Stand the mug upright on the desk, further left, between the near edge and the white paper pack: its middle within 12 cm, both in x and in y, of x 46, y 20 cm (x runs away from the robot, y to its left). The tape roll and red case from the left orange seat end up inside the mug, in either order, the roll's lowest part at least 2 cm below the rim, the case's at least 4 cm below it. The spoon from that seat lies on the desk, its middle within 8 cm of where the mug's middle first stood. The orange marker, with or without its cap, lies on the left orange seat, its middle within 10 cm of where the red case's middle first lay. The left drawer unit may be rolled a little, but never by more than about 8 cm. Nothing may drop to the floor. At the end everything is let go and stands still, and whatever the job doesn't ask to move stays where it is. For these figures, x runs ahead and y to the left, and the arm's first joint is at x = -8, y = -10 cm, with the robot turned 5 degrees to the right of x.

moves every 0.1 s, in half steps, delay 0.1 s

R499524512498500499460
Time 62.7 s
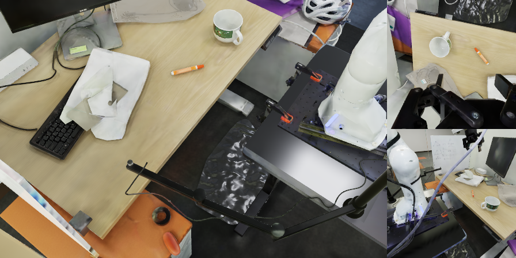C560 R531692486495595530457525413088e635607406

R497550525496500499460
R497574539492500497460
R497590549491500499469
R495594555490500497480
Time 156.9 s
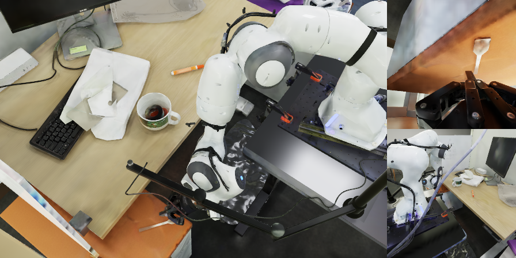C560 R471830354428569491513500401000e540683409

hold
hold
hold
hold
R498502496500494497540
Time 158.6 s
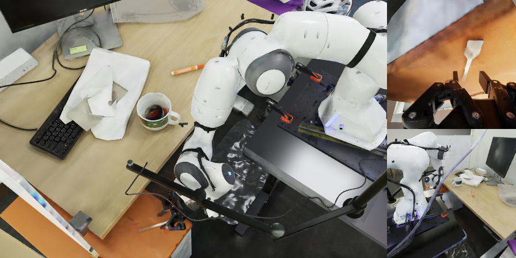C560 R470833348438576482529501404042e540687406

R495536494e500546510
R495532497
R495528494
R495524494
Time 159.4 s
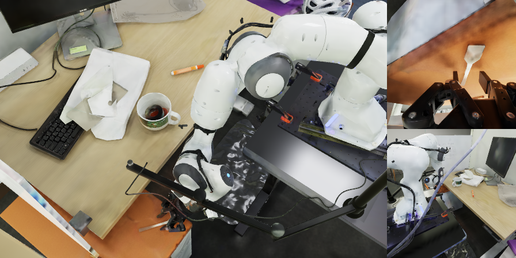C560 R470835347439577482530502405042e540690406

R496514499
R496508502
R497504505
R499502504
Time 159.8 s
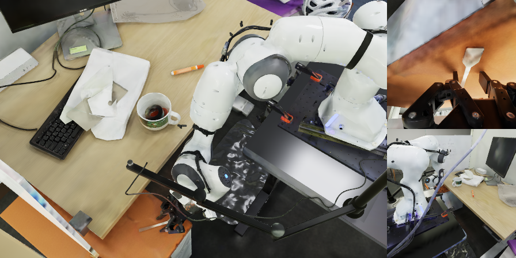C560 R470837346440577481530500405042e540693407

R500502503
R503502502
R503502502500500500460
R503502502500500500460
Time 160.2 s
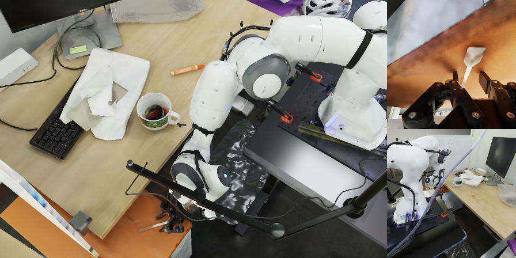C560 R469837347440577481530500405039e540693408

R503502502500500500461
R506504502500500500471
R508506503500500500481
R507506505500500500481
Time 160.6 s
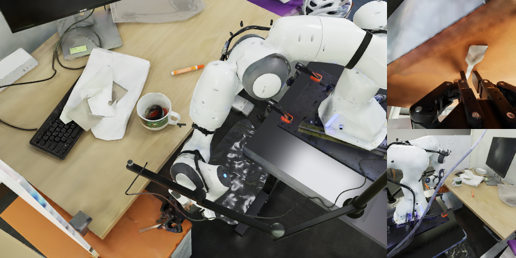C560 R469837346440577481530500405018e540693408

R507506505500500500481
R507506505
R508506503
R507506505
R507506505
R507506505
R507506505
R507506505
R508506503
R507506505
R507506505
R507506505
R507506505
R515482523504500498490
R524460539505502496490
R542430572512508487490
R557400599518512481490
R570374616525514476490e514316515
R554384590520510482490e516340509
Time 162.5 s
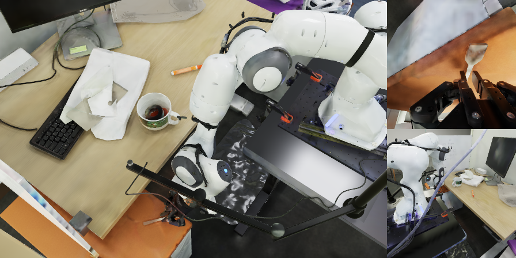C560 R473834354445582487526502404019e540686410

R563378594521512481490
R578382600520514475490
R567406582517512480490
R570396587518514478490
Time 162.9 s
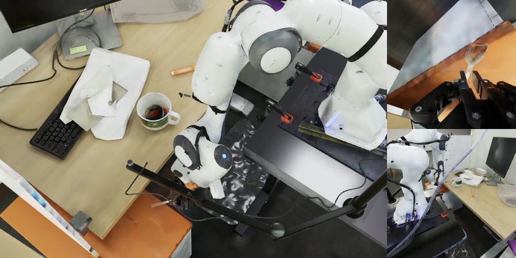C560 R482821367457590497520507402019e542667411

R580386587513514478490
R596374593510514473490
R577390572507510480490
R581386580500508483490e565372526
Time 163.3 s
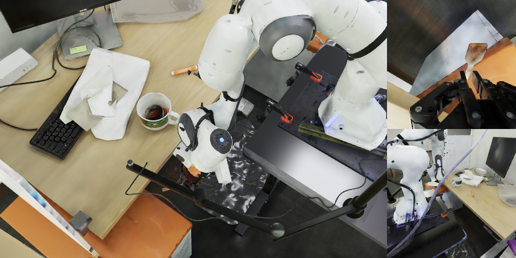C560 R490812376468595502516507402019e546655411

R589386586496510482490e571374541
R591394592496510482490
R586400600496512485490
R578406597499512487490
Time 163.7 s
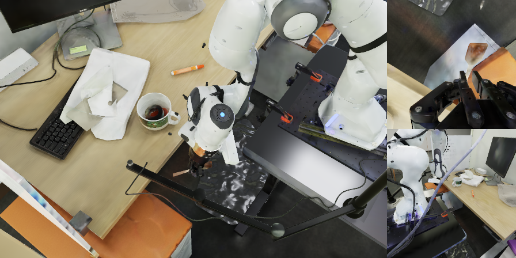C560 R499800388478598499512502401019e552642417

R564424573500510493490
R560430570502510494490
R559432572502510494490
R561430583503512492490
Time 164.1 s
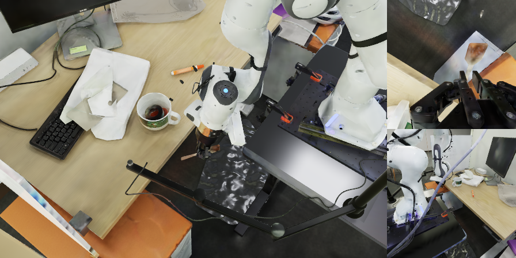C560 R505793397482598499508500400019e558635422

R553438570502510494490
R554438573503510495490
R555438574503510495490
R558438581505510493490
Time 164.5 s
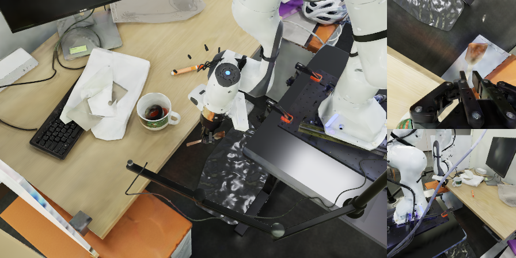C560 R509788407485599499503499400019e563629429

R552444569505508493490
R553446574506508495490
R555448581507510493490
R557448589507510493490
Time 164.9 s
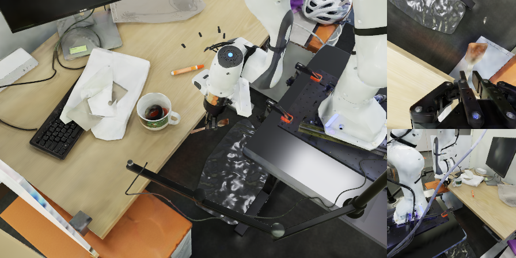C560 R512783419487599498498497400019e571624437

R551454573507508493490
R550458578509508494490
R552460582509508494490
R551460590507508493490
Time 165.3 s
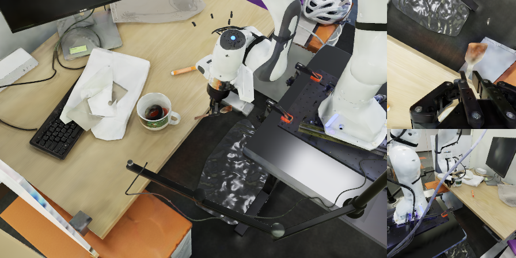C560 R515780429488599498494497400019e577621442

R547464573507506493490
R546468577506506495490
R546472580505506496490
R547472590505506496490
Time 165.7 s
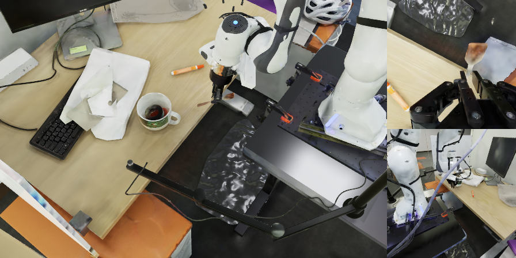C560 R518777442489599498490497401019e583620447

R542476572505504496490
R540478575507504497490
R537482576504504498490
R534484583503504500490
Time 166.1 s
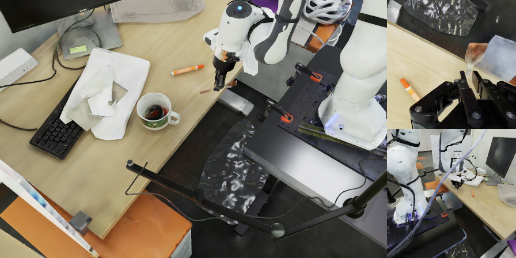C560 R520777454487599498488496401019e588619452

R528486567
R523492571502502501490
R516498570500500503490
R510502579500500507490
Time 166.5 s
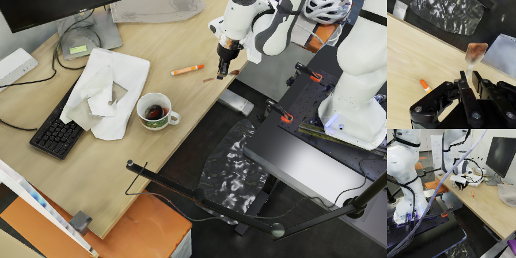C560 R523776465486599499487497401019e592620456

R507504562498502506490
R505510565497502508490
R504512567497502510490
R501512577498500513490
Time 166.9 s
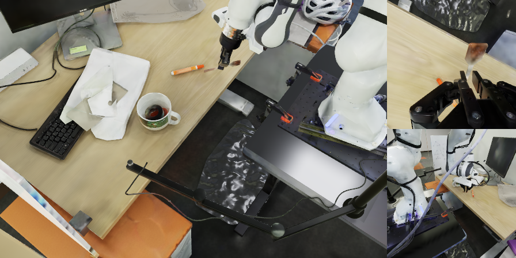C560 R524777477482598498486496401019e596622463

R503510561497500510490
R504512564499500512490
R501514567500500514490e530532548
R501516577502500518490
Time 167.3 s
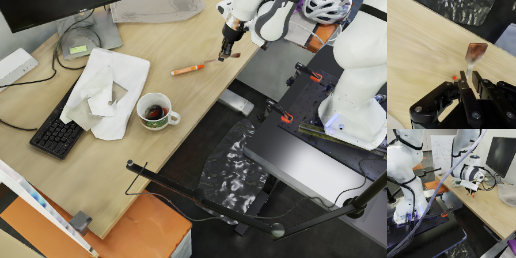C560 R525779489475597498486494401019e600627471

R501512560500500514490
R506516563500502517490
R507516569503504520490
R506516578505504523490
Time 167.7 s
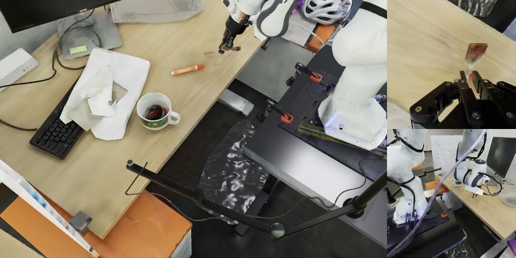C560 R526781502465594499485494401019e606633479

R507514559504502518490
R510518561505502521490
R512522565508502523490
R515524575510504527490
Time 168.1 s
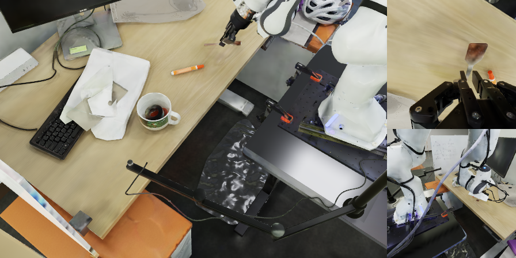C560 R527783512456590503482494402019e611639485

R515524558509502521490
R514530549508502520490
R510532541507500517490
R506532536508500516490
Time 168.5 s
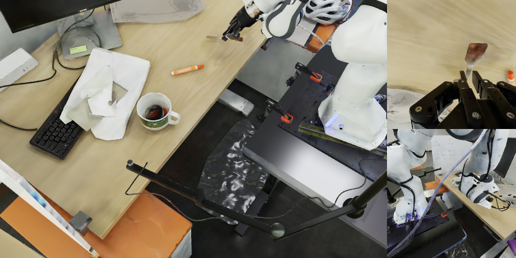C560 R530787522446584509479497402019e617649491

R507530532508500513490
R504526525506498512490
R501514513504498508490
R500510507502498504490
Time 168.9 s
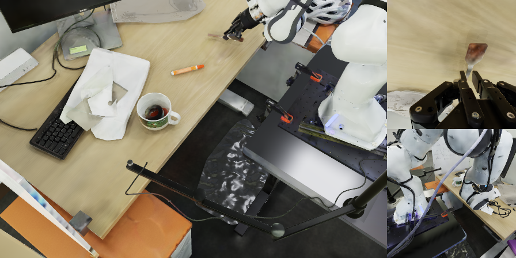C560 R532792528441580513478499403019e620657495

R500508503
R502508501502496501490e512514504
R502510501e514516505
R503508500
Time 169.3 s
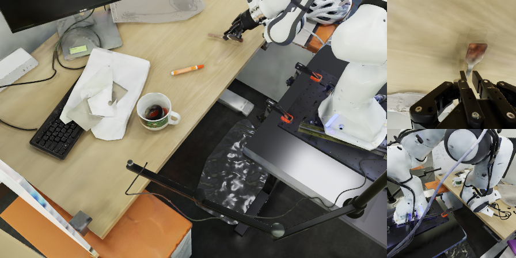C560 R532795530439578514477499403019e622661497

R500508497
R497506498502498501490
R493502495
R495498494e504500501
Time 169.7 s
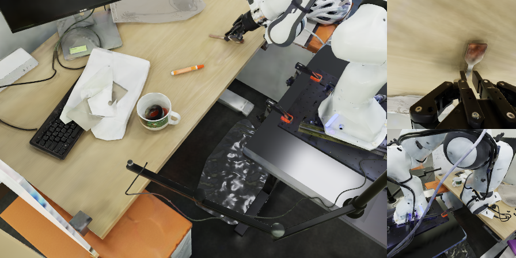C560 R533797531439578514478500403019e623664498

R496496492e504496498
R496492492
R495490487
R498490486
